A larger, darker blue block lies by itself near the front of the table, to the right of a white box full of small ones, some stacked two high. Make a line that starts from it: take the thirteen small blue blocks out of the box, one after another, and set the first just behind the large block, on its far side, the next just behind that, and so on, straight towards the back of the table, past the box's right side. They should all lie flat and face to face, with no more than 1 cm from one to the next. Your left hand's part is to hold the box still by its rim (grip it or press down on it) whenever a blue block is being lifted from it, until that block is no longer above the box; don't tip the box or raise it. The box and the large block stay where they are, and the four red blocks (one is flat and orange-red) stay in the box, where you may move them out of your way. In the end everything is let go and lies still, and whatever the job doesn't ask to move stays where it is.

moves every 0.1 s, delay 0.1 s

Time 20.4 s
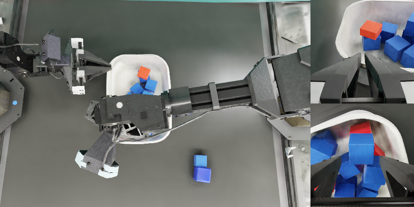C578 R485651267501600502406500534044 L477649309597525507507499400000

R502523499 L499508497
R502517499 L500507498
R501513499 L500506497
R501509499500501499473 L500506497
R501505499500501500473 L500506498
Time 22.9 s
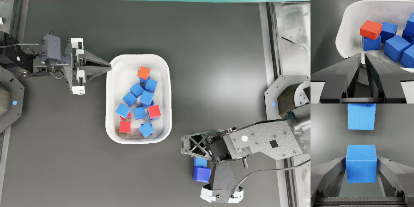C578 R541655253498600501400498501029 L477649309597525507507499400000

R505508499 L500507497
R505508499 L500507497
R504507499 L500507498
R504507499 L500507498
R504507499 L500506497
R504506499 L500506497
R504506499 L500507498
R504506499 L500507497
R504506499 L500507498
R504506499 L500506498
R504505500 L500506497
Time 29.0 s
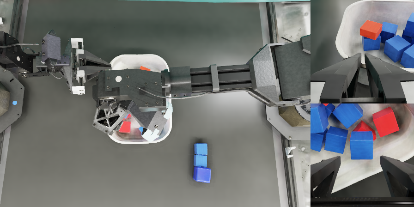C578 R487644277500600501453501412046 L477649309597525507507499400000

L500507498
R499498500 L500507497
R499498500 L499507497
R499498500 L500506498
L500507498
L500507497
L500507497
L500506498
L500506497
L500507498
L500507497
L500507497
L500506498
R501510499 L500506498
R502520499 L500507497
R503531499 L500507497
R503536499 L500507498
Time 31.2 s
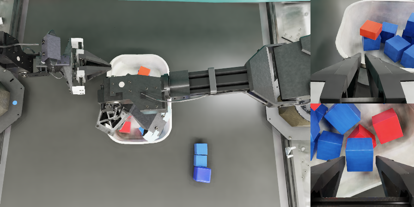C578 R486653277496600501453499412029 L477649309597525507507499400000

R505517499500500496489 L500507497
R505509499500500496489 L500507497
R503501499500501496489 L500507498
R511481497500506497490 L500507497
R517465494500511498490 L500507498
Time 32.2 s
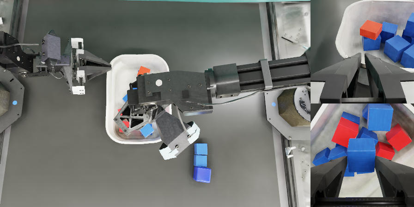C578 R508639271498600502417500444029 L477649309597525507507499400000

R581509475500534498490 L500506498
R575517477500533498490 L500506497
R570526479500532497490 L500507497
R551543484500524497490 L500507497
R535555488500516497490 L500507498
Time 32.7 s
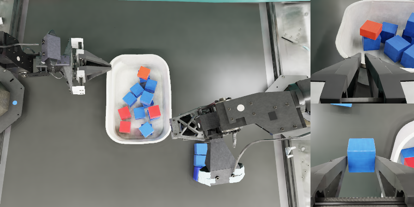C578 R536643263498600502400498493029 L477649309597525507507499400000

R520550492500507497490 L500507498
R513539494500502496490 L500506497
R509526496501501496490 L500506497
R508520496501501495490 L500507497
R508516498501500495490 L500507498
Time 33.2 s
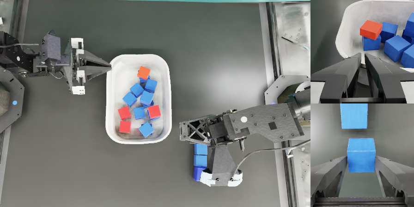C578 R539653261496600501400496499029 L477649309597525507507499400000

R509515499501500495490 L500507497
R508514499501500496490 L500506498
R507513498501500496490 L500506498
R508513498501500496490 L499507498
R509514498501500495490 L500507497
R508513499501500495490 L499508497
R508513499501500495490 L500507497
R508513499501500495490 L500506497
R507513498501500496490 L500506497
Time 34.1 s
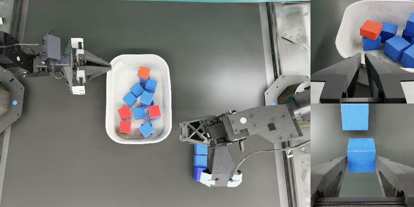C578 R539654261497600502400497499029 L477649309597525507507499400000

R508514498501500496490 L500507498
R507513499501500496490 L500507497
R508514498501500495490 L500507498
R508513498501500495490 L500507497
R510516497502499494490 L500506497
R511519496504499493490 L500506497
R512521495505499493490 L500507498
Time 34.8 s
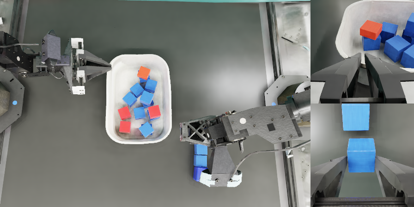C578 R540655261498600503400498499029 L477649309597525507507499400000

R512521495506499493490 L500507497
R509524495504499494490 L499508497
R508528494502500495490 L500507497
R507526496501500496490 L500506497
R508523497501500496490 L500506498
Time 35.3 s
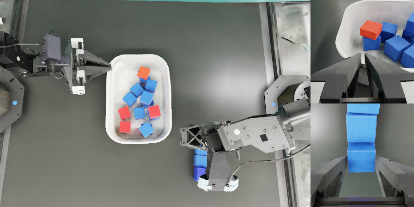C578 R541660259501600506400501499029 L477649309597525507507499400000

R509519498502500495518 L500507497
R509517499502500495518 L500507497
R510515499502500495512 L500507498
R509514499501499496500 L500507498
R508505498501500496500 L500506498
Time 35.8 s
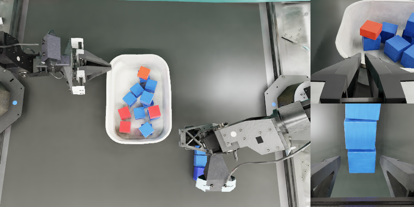C578 R541661259501600507400501499045 L477649309597525507507499400000

R507495498501500496500 L500507497
R504467500501504496500 L500507497
R499442500500509498500 L500507497
R490442507500524498500 L500507497
R481452514499537498500 L500507497
R468477523499548499500 L500506497
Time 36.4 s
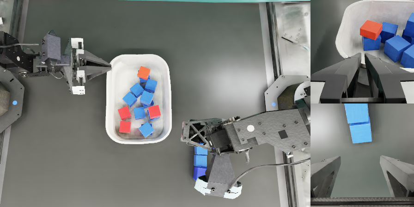C578 R538639261504600506403502524045 L477649309597525507507499400000

R460494529499553499500 L500506498
R453506531499555499500 L500507497
R451510533499556499500 L500507498
R451511533499555499500 L500507498
R450512533499555499500 L500506497
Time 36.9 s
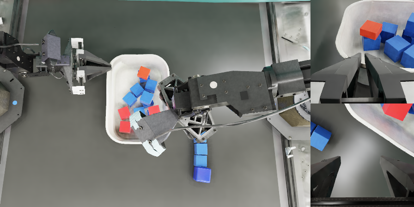C578 R517635277503600501457500590046 L477649309597525507507499400000

R453512530500555499500 L500506497
R456511528500554499500 L500506497
R467514520500543499500 L500507498
R476517515500534499500 L500507498
R486524507500520498500 L500507498
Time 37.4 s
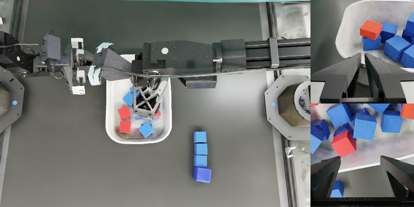C578 R501636290501600499531500595045 L477649309597525507507499400000

R493530503500510498500 L500507497
R497525501500503498500 L500507497
R499518500 L500506498
R502515500500501497500 L500506498
R502515501501501497500 L500507498
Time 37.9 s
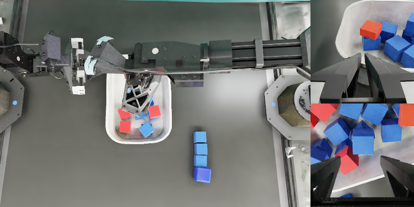C578 R499640290500600499538501592045 L477649309597525507507499400000

R502515500500501497500 L500507497
R502515500500501497500 L500507497
R502514500 L500507498
R502514500 L500507498
R503514500500501497500 L500507498
R503514499 L500506497
R502511499 L500506497
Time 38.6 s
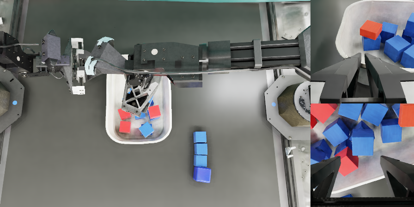C578 R499641291500600499539500592045 L477649309597525507507499400000

R501510500 L500507498
R501509500 L500507497
R501509500 L499507498
R501509500 L500507498
R502508499 L500507497
R501508499 L500507497
R501509500 L500506498
R502509500 L500506497
R501509500 L500507497
R501509500 L499508497
R501509500 L500507498
R502508500 L500506497
R502509500 L500506497
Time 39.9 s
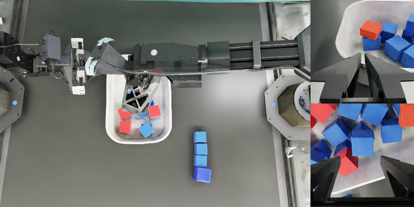C578 R499642291501600499539500592046 L477649309597525507507499400000

R501506500 L499507498
R501506500 L500507498
R501506500 L500507497
R501505499 L500507497
R501505500 L500507497
R501505500 L500506498
R501505500 L500506498
R501503500 L500506497
L499507497
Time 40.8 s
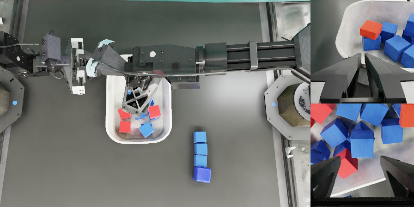C578 R499643291502600499539500592046 L477649309597525507507499400000

L500507497
L500507497
R501505500 L500506497
R502510500 L500506498
R503514501 L500506498
R503514502 L500506497
R502519502 L499506497
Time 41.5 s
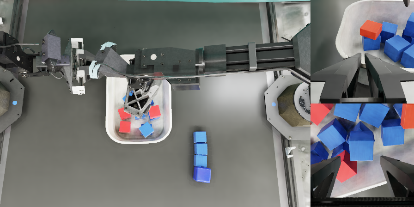C578 R500647291502600499539500592046 L477649309596526507507499400000

R501522501 L499506497
R501523501 L500505497
R501520501 L500505497
R501516501 L500506497
R500510501 L499505498
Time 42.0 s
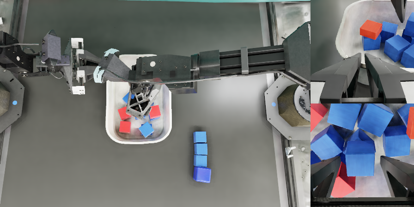C578 R500656291502600499539500592046 L477649309596526507507499400000

R500506501500499500472 L499505498
R500504500500499500472 L500506497
R500502501501499500484 L500506497
R500502501500499500489 L500506497
R500494501500500500489 L500505497
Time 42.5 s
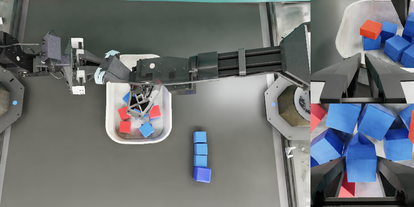C578 R500657291502600499539500592029 L477649309596526507507499400000

R499486500500500500489 L500505497
R499466500500498500490 L499506497
R497447501500497502490 L499505498
R500451499500488503490 L500505497
R505465496500479503490 L500505497
R516480491500465503490 L500505497
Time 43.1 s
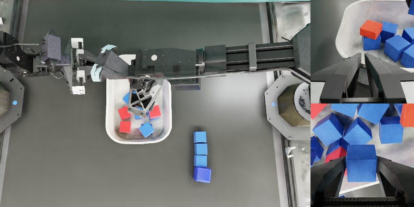C578 R502645291504600500527499596029 L477649309596526507507499400000

R527487487500455502490 L499506497
R537491480500449502490 L499506498
R543493476500447502490 L500506497
R547494474499446502490 L500505497
R549495475499446501490 L499506497
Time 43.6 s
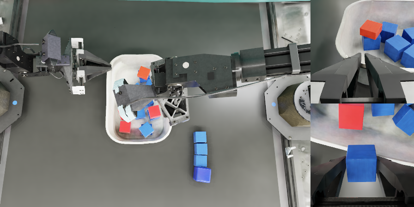C578 R517643283503600501451500587029 L477649309596526507507499400000

R548496476499446501490 L500505497
R548497476499446501490 L500505497
R540504478499449501490 L499506497
R535512481500451500490 L500505498
R525530486500463499490 L499506497
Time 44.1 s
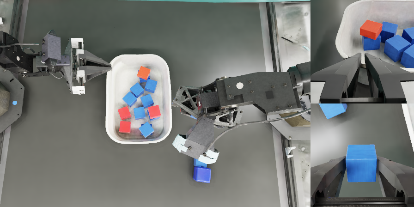C578 R537643273501600502403500523029 L477649309596526507507499400000

R516544489500474500490 L500505497
R509540492500486499490 L500505497
R505531493500493499490 L500505497
R503517495500497498490 L500506498
R503510496 L500506497
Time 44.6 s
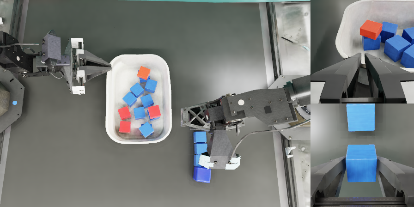C578 R541656270499600502400499501029 L477649309596526507507499400000

R503505497 L499505498
R503504497 L500505498
R503504496 L500506497
R503504496 L500506497
R503504497 L500505497
R503504497 L500505497
R504504497 L500505497
R503504497 L499506497
R503504497 L499505498
R503504497 L500506497
R504504498 L500505497
R503504497 L500505497
R503505497 L499505498
R504504497 L500505497
R503504497 L500506497
R504510496500497499490 L500505497
R504516495500496499490 L499506497
R504523494500497498490 L499506498
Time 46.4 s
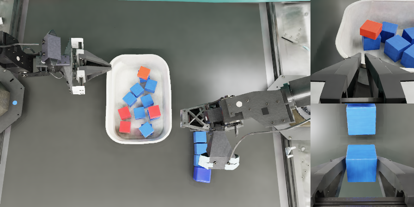C578 R541658269499600502400499500029 L477649309596526507507499400000

R504527493500498498490 L500505497
R504523494 L500505497
R504518494 L499506497
R504512496500499498515 L500506497
R504508497500499498515 L500505497
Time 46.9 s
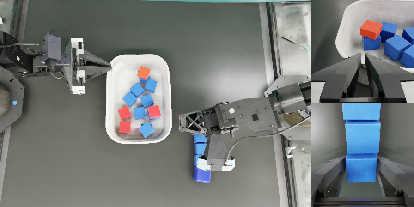C578 R541665268499600502400499498032 L477649309596526507507499400000

R504506497500499498511 L500506497
R504505498 L500505498
R503498497 L500505497
R502490497 L500505497
R500466496500497498500 L500506497
R494442496499496500500 L499506497
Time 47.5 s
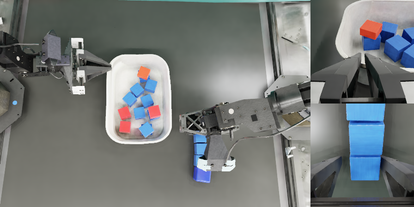C578 R542662268501600503400501498043 L477649309596526507507499400000

R479432495499488500500 L500505497
R466433494500481500500 L499506498
R445453494500476500500 L500505498
R431474495500474500500 L500506497
R425491496500473499500 L500505497
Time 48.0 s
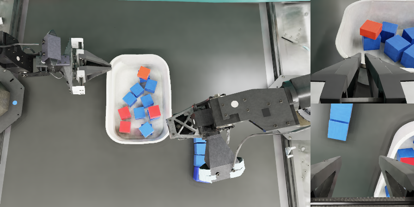C578 R525639265500600503405500468043 L477649309596526507507499400000

R427498496500473499500 L500505497
R443504496499477499500 L499506497
R459507496499480500500 L500505497
R478512498499489500500 L499506497
R490515498499495500500 L499506497
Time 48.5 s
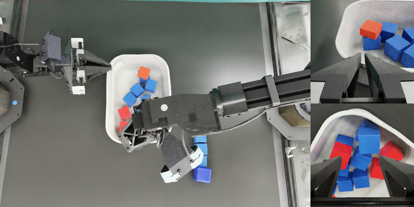C578 R504641264500600502421502439043 L477649309596526507507499400000

R495509499 L499506498
R497504499 L500506497
L500506497
L500505497
L499506497
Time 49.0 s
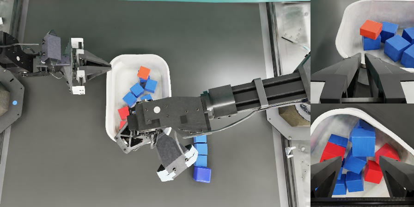C578 R503644264500600502421501438043 L477649309596526507507499400000

L499506497
L500505497
L500505497
L499506497
L500506497
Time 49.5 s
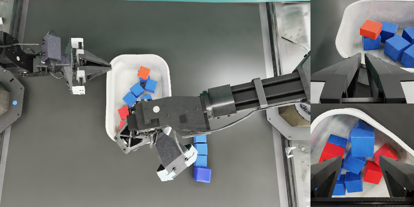C578 R502644264500600501422501438043 L477649309596526507507499400000

L499505498
L500505498
L499506497
L500505497
L500505497
L500505497
L500506497
L499506498
L500505497
L499506497
L499506497
L500505497
L500505497
L499506497
L500505498
R501510499501501500500 L500505497
R501520500 L500506497
R502528498 L500506497
R504532498 L499506497
R503526499 L500505498
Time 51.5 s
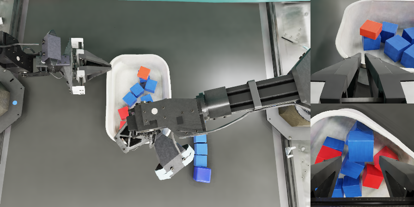C578 R501651264499600502421500438043 L477649309596526507507499400000

R504520498 L500505497
R504513498500500499475 L499506497
R504508499500501499475 L499506497
R504505499500501499486 L500505497
R504505499500500499489 L500505498
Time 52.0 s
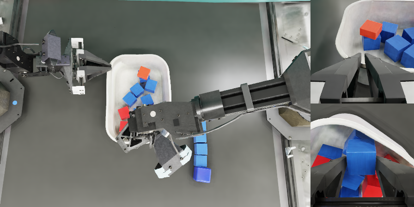C578 R501655264499600502421500438029 L477649309596526507507499400000

R503496498500500499489 L500506497
R502487498500500499489 L500505497
R506468500500503499490 L500505497
R508451501500506500490 L500505498
R526458507500514502490 L499506498
R543473514500521502490 L499506497
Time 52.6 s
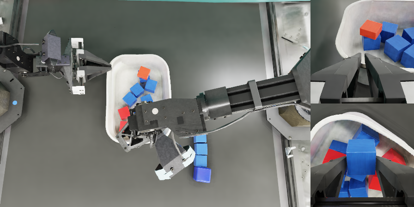C578 R505644265501600502417502445029 L477649309596526507507499400000

R563488523500526501490 L499506497
R575496529500528500490 L500505497
R575503528500528501490 L500505497
R572509525500528501490 L499506497
R553530517499522500490 L499506497
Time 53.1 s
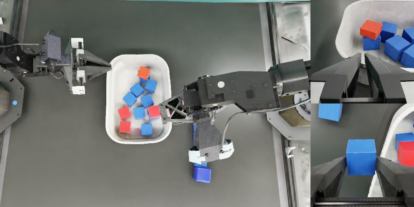C578 R533642276500600503401500485029 L477649309596526507507499400000

R536547510499516499490 L499506497
R519544502500508499490 L500506497
R510533498500503499490 L500506497
R507521497 L500505497
R506513498 L500506498
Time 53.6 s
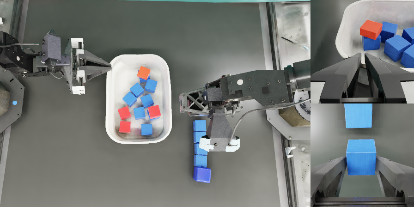C578 R540655279498600502400498498029 L477649309596526507507499400000

R506508498 L499505498
R506507498 L499505498
R506506498 L499506497
R506506498 L500506497
R507507498500501497490 L500505497
R506506498 L500505497
R506506498 L500506497
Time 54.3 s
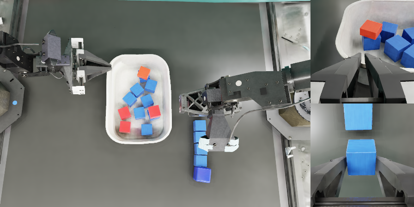C578 R540655279498600502400498499029 L477649309596526507507499400000

R506506498 L500505497
R506506498 L500506497
R506506498 L500506497
R506506498 L500505497
R506506498 L500505497
R506506498 L500506497
R508512496 L500506497
R509518494 L500505497
R509523493 L500505497
R508525492 L500506497
R507522493 L500506497
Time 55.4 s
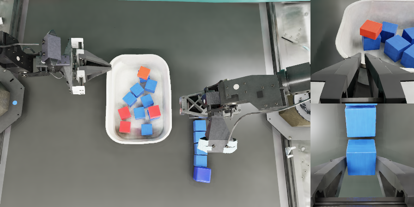C578 R541660278499600502400499500029 L477649309596526507507499400000

R506518494 L499506497
R507513496500499498516 L500505498
R507509497500499498516 L500505497
R507507497500499498511 L500505497
R506507497 L499506498
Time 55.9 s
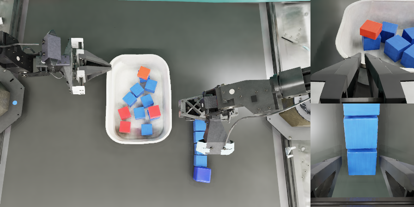C578 R541663277498600502400498499043 L477649309596526507507499400000

R506499497 L500505497
R505491497 L500506497
R501466496 L500506497
R495443495499499499500 L499505498
R476447489495498500500 L499506497
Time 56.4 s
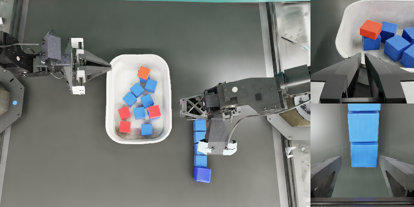C578 R541654277500600502400500500043 L477649309596526507507499400000

R460462484493497500500 L499506497
R440482479491497499500 L500506497
R429495477491498499500 L500506497
R428501478491498499500 L499506497
R430502478490498499500 L500505497
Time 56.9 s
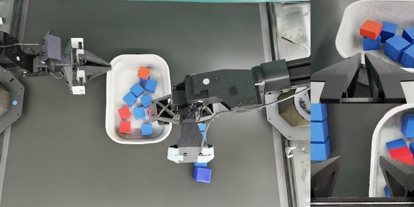C578 R515644268500599490400500495043 L477649309596526507507499400000

R448507484492498499500 L499506497
R466515489494498499500 L500506497
R483518494496499500500 L499506498
R493519496 L499506498
R497512498 L500505497
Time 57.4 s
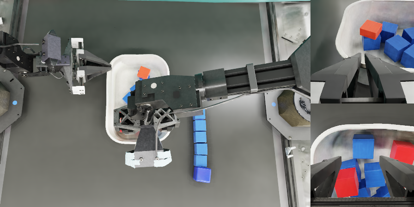C578 R501649264502598482400500493043 L477649309596526507507499400000

R500506499 L500506497
R502503499 L500506497
R503504500 L499506497
R503504500 L500506497
R503504500 L500505497
R503502499 L499506498
R503503499 L499506498
R503503499 L500506497
R503503499 L500506497
R503502499 L500505497
R503503499 L500505497
R503502499 L500505498
R504508499499501498500 L499506498
R505513499 L499506497
